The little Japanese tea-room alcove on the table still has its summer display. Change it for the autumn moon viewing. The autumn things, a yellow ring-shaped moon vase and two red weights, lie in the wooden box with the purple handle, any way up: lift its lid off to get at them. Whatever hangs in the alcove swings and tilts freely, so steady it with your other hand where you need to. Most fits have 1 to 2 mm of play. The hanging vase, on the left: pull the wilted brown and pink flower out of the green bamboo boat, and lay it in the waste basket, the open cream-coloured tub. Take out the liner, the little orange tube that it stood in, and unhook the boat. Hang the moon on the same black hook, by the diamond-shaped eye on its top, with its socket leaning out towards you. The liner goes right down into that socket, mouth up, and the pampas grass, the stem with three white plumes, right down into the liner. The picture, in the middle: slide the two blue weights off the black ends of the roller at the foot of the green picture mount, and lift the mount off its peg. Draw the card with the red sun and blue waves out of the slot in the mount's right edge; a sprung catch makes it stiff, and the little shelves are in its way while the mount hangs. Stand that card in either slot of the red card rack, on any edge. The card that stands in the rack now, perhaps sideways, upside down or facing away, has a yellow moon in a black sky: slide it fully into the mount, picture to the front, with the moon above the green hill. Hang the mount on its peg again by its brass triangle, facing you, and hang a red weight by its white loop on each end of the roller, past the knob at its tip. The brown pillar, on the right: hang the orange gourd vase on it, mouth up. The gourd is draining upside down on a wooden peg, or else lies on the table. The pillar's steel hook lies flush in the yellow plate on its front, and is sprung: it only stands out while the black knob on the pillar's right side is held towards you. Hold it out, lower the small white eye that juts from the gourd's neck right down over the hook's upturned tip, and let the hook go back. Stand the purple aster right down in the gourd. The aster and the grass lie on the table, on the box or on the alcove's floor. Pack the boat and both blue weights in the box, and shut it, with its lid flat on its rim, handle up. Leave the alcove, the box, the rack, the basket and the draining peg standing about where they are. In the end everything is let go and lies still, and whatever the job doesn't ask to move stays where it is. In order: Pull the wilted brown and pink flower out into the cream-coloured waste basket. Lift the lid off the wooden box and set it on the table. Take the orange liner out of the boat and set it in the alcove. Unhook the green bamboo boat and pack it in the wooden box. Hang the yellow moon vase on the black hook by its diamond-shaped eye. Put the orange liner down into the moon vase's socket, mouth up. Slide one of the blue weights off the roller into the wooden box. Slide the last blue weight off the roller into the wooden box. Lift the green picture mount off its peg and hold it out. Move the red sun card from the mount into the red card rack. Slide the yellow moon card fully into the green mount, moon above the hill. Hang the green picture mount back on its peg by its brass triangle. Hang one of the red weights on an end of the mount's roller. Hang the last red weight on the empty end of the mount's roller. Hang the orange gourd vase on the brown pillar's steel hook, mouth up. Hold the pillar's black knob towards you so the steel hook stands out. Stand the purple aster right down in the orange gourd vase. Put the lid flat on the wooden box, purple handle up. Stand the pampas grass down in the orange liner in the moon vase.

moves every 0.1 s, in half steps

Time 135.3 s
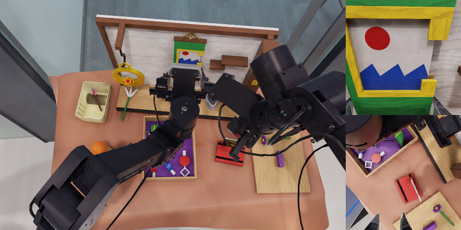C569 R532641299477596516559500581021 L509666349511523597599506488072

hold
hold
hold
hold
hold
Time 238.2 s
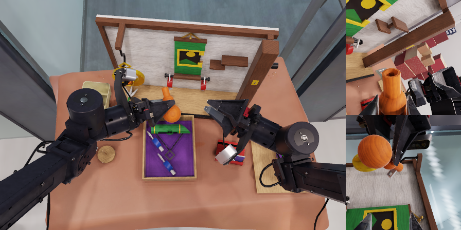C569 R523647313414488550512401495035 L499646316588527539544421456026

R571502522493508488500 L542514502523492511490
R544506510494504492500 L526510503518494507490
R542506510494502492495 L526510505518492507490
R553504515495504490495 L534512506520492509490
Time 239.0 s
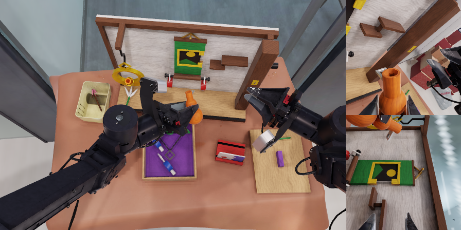C569 R545646320420500560501400501029 L512650315582527550555439443026

R571502522493508490500 L542510502524492509490
R542504510494502492500 L528504505518494505490
R539504512494502492500 L526500507518492505490
R551504519494502492500 L532502506522490507490
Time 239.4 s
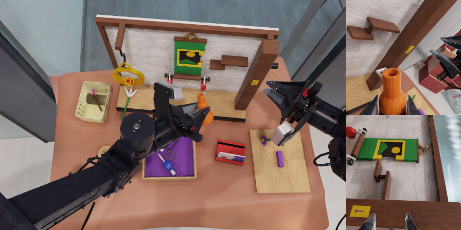C569 R556645324424506565496400504029 L518652315580525555559449438026

R569500525494506492500 L542506502526492509490
R541504514494502494500 L528504503518494507490
R525512527492502494500 L534504508522490507490
R520512545492504492500 L550506509531488512490
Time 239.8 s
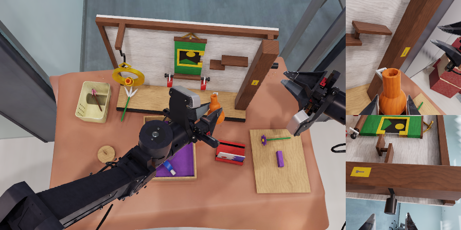C569 R565644330428511568491401506029 L526654315576522561564462434026

R514510533494504494500 L564512503535488514490
R505512512 L564512507537488514490
R498508500 L536502510526490509490
R498504500 L527502511522490509490
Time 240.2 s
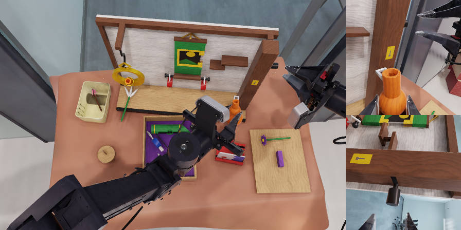C569 R567645332429514569489401508029 L537657315572517567569479431026

R498504500 L531500516524490507490
R498504500 L533508512522492507490
L522506505514496505490
L513498513514494505490
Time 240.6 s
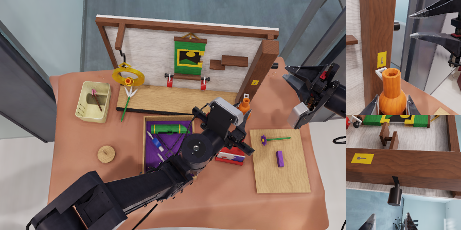C569 R567646332429514569489401509029 L543658317570512571572492431026

L511496517514494503490
L509502514512494503490
L509504512510494503490
L509500512510494503490
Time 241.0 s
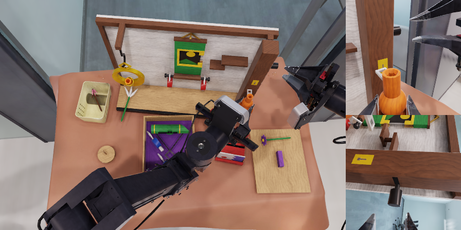C569 R566646332429514569489401509029 L545658320567509573574499433026

L509500510510496503490
L507502512510496503490
L506502508506496502490
L500500504
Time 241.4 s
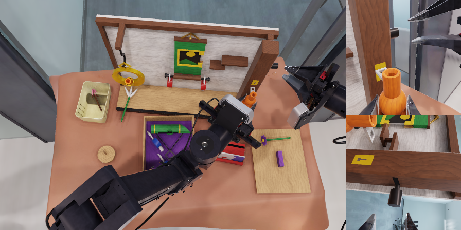C569 R566646332429514569489401509029 L547658322566507575575504433026

hold
hold
hold
R487502511
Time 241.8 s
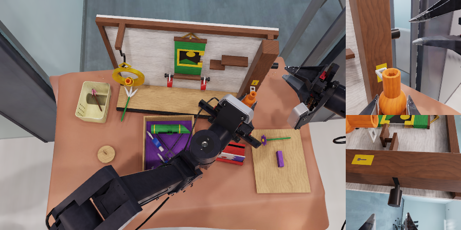C569 R566646333429514569489401509029 L546658322566506575575505434026

R475502521
R475502525
R483502525
R489502521
